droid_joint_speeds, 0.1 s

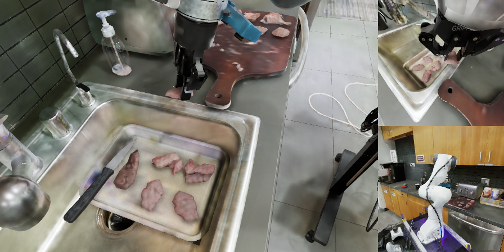R joints 26 34 19 -107 -18 154 2, 501 493 65, 15 21 -97, 79 -61 -1, 34. Camera 252 797 422, 39 -49 -78, -83 -56 -7

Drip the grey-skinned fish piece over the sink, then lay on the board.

[-0.14, -0.24, -0.06, -0.37, 0.04, 0.18, 0.09, 0.99]
